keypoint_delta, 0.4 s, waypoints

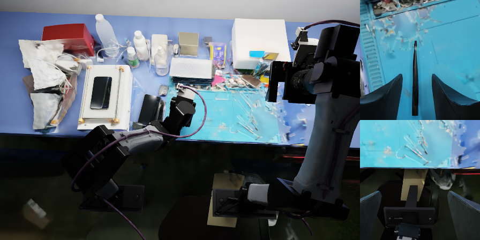R 293 567 287, 0 89 46, 100 2 -5, 87. L 18 828 357, 25 56 79, 95 1 -31, 37. Camera 872, 0 93 36, 100 0 0

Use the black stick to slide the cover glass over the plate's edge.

L498532498494501502502500498
